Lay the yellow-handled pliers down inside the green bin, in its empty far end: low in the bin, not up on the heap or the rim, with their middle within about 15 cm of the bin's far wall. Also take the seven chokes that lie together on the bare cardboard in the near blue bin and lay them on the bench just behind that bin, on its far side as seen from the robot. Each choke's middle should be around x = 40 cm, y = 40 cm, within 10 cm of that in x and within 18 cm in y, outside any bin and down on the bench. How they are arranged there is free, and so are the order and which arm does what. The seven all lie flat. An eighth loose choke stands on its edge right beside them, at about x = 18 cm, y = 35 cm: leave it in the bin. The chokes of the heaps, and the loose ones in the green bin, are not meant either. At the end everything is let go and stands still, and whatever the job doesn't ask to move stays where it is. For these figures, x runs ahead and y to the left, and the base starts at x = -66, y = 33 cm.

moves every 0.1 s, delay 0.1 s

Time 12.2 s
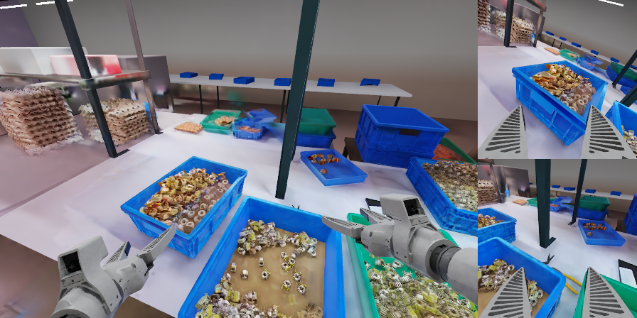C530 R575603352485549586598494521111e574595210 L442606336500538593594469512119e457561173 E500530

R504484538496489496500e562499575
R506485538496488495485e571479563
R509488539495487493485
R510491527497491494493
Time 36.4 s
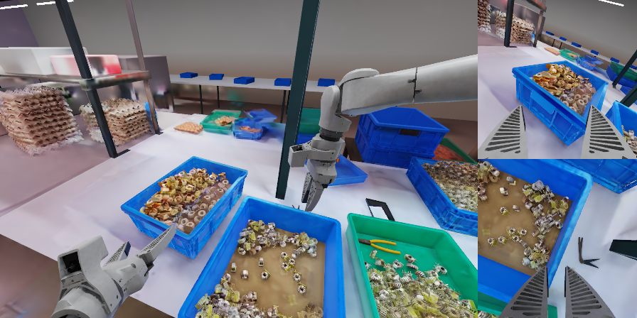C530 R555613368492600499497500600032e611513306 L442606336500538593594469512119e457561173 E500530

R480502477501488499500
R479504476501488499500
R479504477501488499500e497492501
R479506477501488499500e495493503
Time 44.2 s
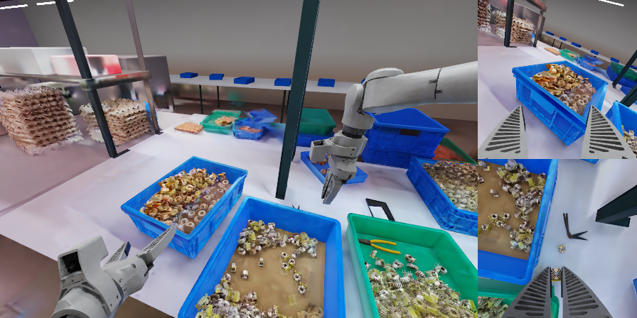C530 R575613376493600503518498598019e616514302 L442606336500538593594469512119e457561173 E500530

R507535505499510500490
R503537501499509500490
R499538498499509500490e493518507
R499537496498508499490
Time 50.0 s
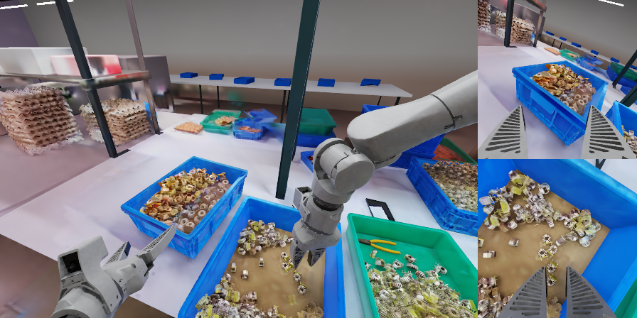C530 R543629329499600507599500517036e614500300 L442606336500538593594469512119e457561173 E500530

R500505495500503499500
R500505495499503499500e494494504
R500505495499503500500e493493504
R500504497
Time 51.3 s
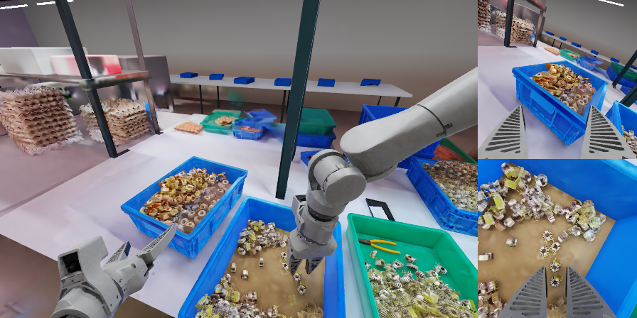C530 R542635327500600507599499511036e610500304 L442606336500538593594469512119e457561173 E500530

R501519500
R502510500500500500479
R502503500500500500479
R501500501501500500484
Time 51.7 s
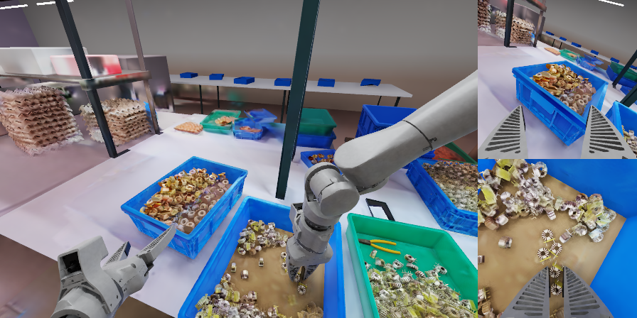C530 R541641327500600507599499511023e609504306 L442606336500538593594469512119e457561173 E500530

R501500501501500500485
R503481501500500500486
R504462502500500500486
R510455513501493500490
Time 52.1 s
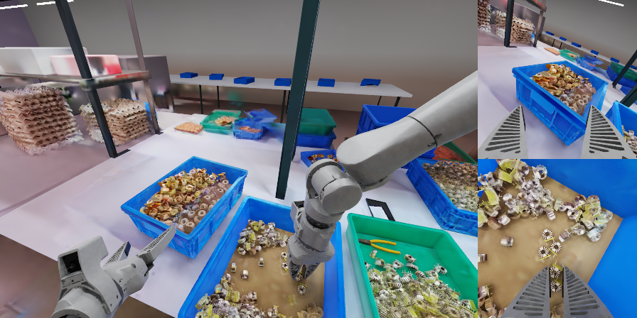C530 R542637326500600507599499511023e610502304 L442606336500538593594469512119e457561173 E500530

R515456526501486500490
R522461536501482500490
R525464540501480500490
R525465539501480500490
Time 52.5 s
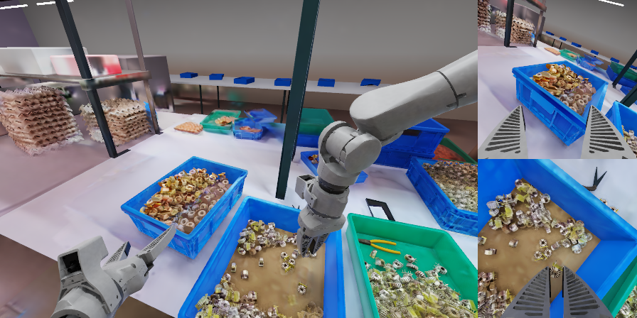C530 R548621336498600506595500531023e613494298 L442606336500538593594469512119e457561173 E500530

R526466538501480500490
R517480522500489500490
R507494505
hold
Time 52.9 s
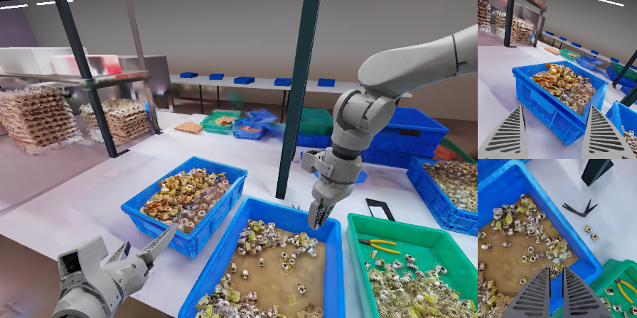C530 R556611347497600507587499550023e613493297 L442606336500538593594469512119e457561173 E500530

hold
hold
R511500509500495500490
R522501519500491500490
R522502516499493500490
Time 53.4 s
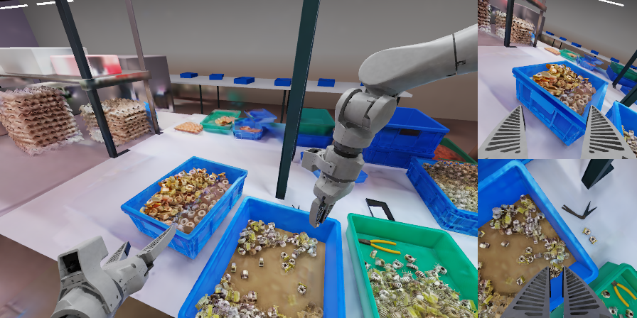C530 R559610351496600507584499555023e614494297 L442606336500538593594469512119e457561173 E500530

R522503514499493500490
R526503519500491500490
R523504514499493500490
R523504514498493500490e499500501
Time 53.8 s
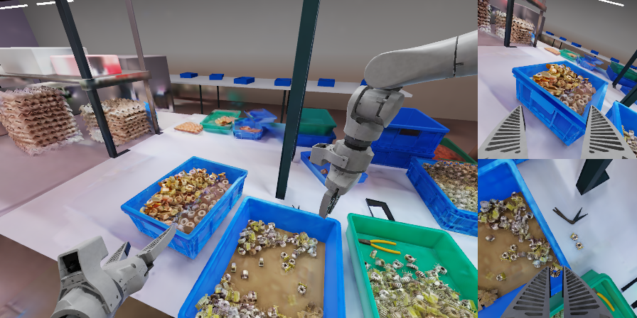C530 R568611358496600507576499564023e615500298 L442606336500538593594469512119e457561173 E500530

R526503519499491500490e498495501
R519498520501492500490
R517500520501492500490
R523503524501490500490
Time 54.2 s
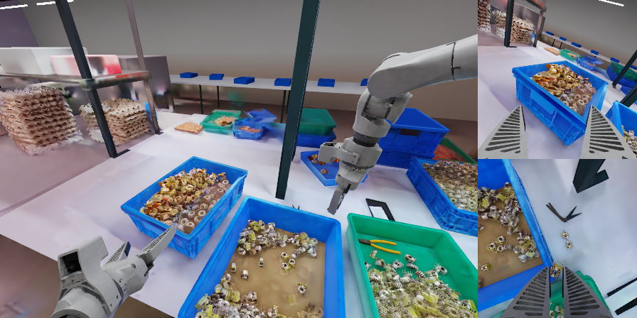C530 R577612365495600505569500573023e615500298 L442606336500538593594469512119e457561173 E500530

R520504520501491500490
R512516514500490500490
R509529511500487500490
R507530507500488500490
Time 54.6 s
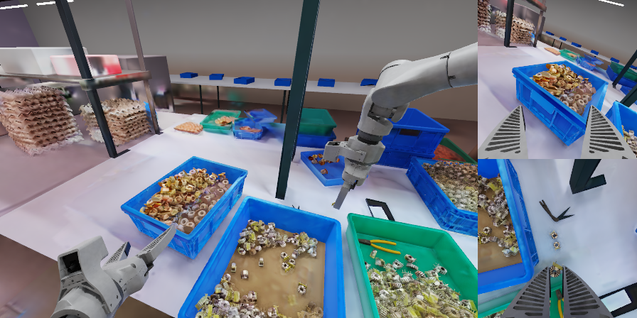C530 R585616372495600505557499582023e615501300 L442606336500538593594469512119e457561173 E500530

R502532503500489501490
R499535501500489500490
R498536498499490500490
R499525499499493500490
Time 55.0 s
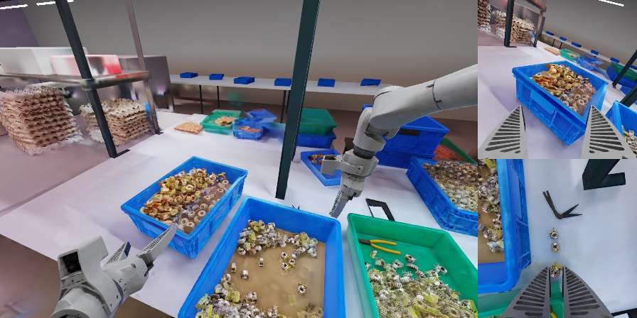C530 R585628374493600504544499590023e614507302 L442606336500538593594469512119e457561173 E500530

R499521498499497500490
R499519499e501515502
R499518500e501515501
R503516498500499500490
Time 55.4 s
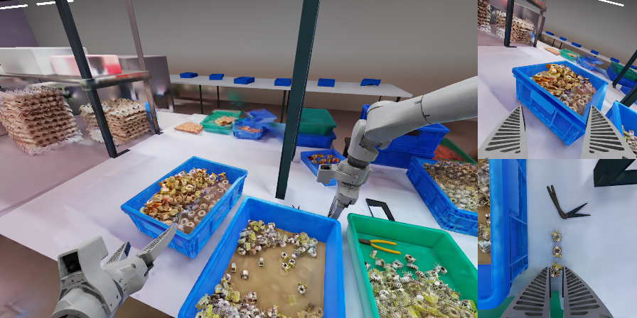C530 R584636374493600503540500592023e614512303 L442606336500538593594469512119e457561173 E500530

R502512500
R500509502
R500507502
R499506503
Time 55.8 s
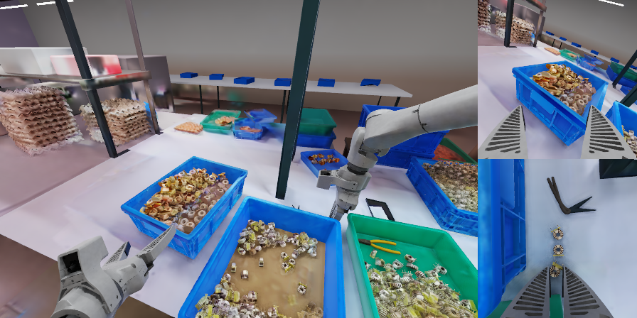C530 R585641373493600503540500592023e614515304 L442606336500538593594469512119e457561173 E500530

R498506503
R498506502
R498505502
R498503502
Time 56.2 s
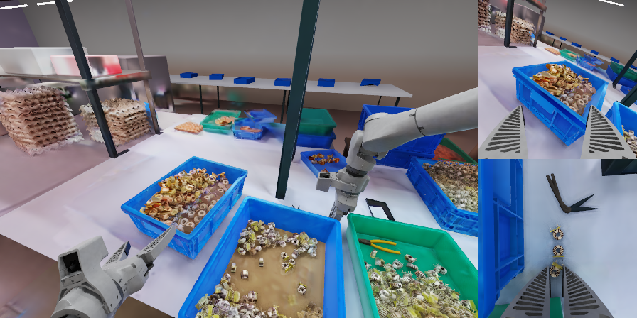C530 R585643373493600503539500592023e613516304 L442606336500538593594469512119e457561173 E500530

R498501502501499500514
R498500502501499500514
R498500502500499500512
R499500502
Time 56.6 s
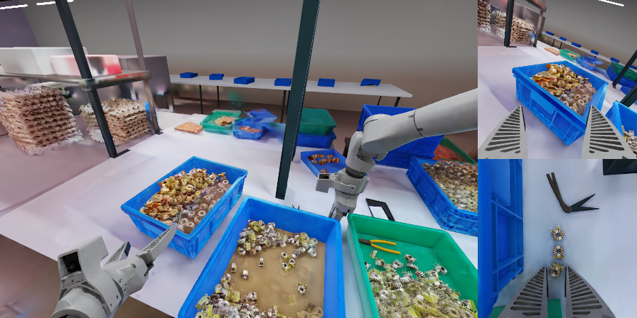C530 R585644373493600503539500592034e613517304 L442606336500538593594469512119e457561173 E500530

hold
hold
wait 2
R501480500
R502461499500499500500
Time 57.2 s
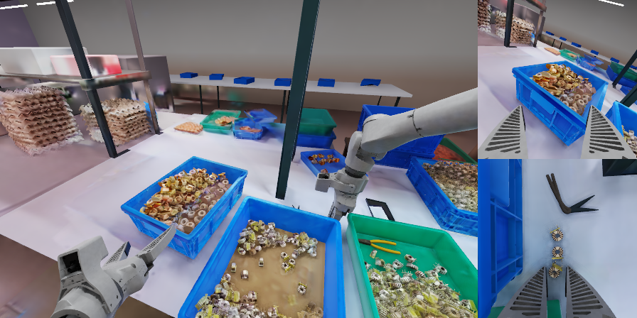C530 R584643374493600503538500592035e613515304 L442606336500538593594469512119e457561173 E500530

R505444502501493499500
R503438503501487499500
R492441495502482501510e510474482
R484448485502481501510e512478479
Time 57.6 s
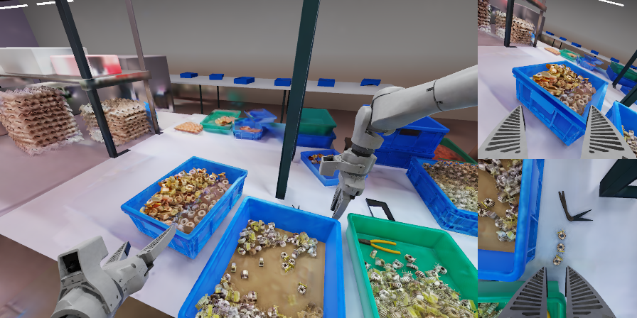C530 R584623372494600501525501597037e615506300 L442606336500538593594469512119e457561173 E500530

R478469476501485501506
R478485475501488500500
R480495472500489500500
R487496481501493500500
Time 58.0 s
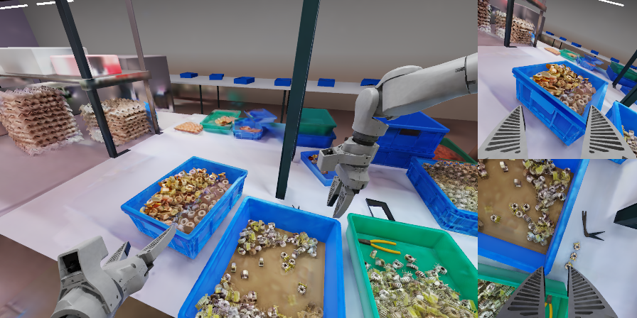C530 R576613362493600500503500600044e619499294 L442606336500538593594469512119e457561173 E500530

R486499481501493500500
R483502476501492500500
R481503472500491500500e506502493
R488502480500494500500e505504495
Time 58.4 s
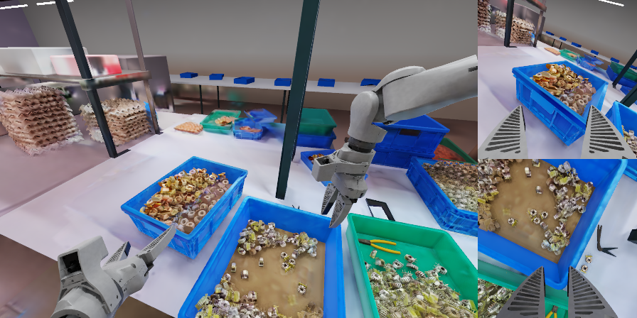C530 R568613353492600500491499600044e620498291 L442606336500538593594469512119e457561173 E500530

R487505479500494500493
R484508475500492500493
R482509472500491499495
R488507480500494499500
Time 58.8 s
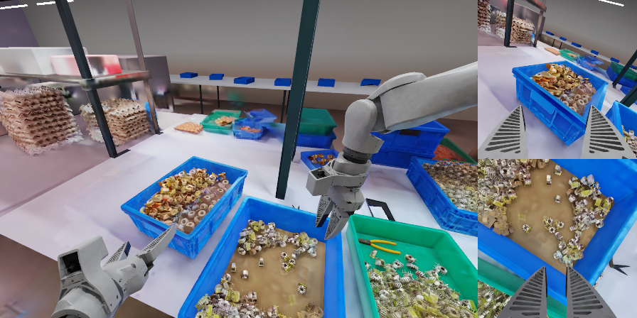C530 R561616343492600499479500598036e621499290 L442606336500538593594469512119e457561173 E500530

R488509481500493499500
R484512477501491500500
R484513475500491500500e500507504
R484514475500492500500e498508507
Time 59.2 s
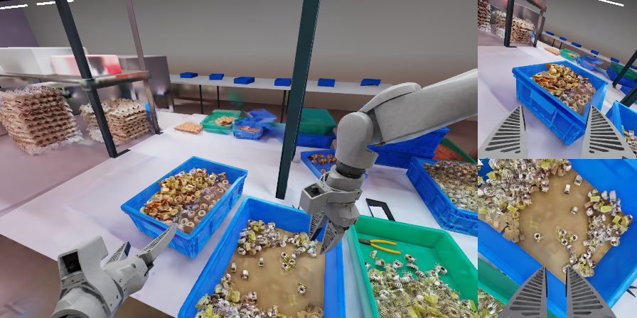C530 R554619335492600498468499595036e620498291 L442606336500538593594469512119e457561173 E500530

R484517474500492500500
R486516477499492499500
R492510486499495499500
R494510489500496499500
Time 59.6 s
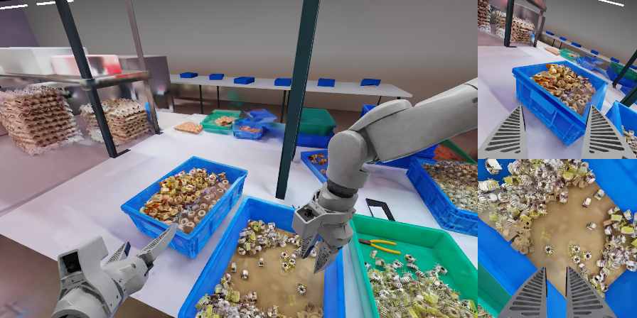C530 R548625326493600497457499590036e619501294 L442606336500538593594469512119e457561173 E500530

R494511490501496500500
R495511490500496500500
R497509492500497499500
R497508494500497499500
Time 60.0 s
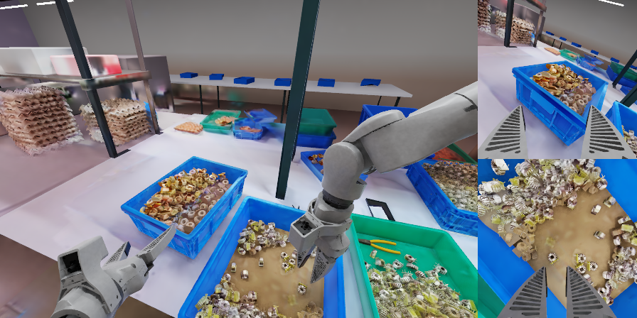C530 R545628322493600497452499588036e617502297 L442606336500538593594469512119e457561173 E500530

R498506495
R498505497500499500500
R499504497
R499503498500499500500
